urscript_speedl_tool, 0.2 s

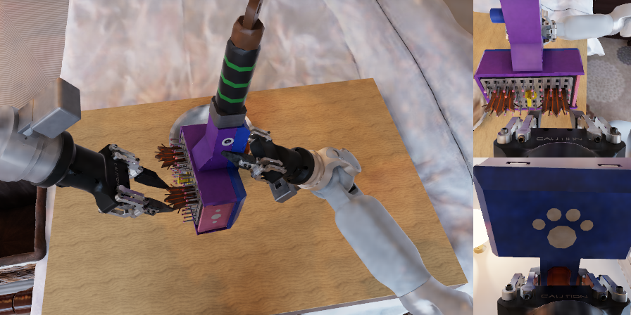R -20 463 316, -70 -68 -18, 29 -4 -96, 42. L -106 508 247, 56 82 13, 27 -4 -96, 40. Camera 977, 0 85 53, 100 0 0

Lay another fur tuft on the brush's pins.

speedl(in_tool([0.000, 0.000, 0.000, 0.00, 0.00, 0.00]), a=5) # right
rq_move(183) # right
speedl(in_tool([0.000, 0.000, 0.000, 0.00, 0.00, 0.00]), a=5) # left
rq_move(189) # left
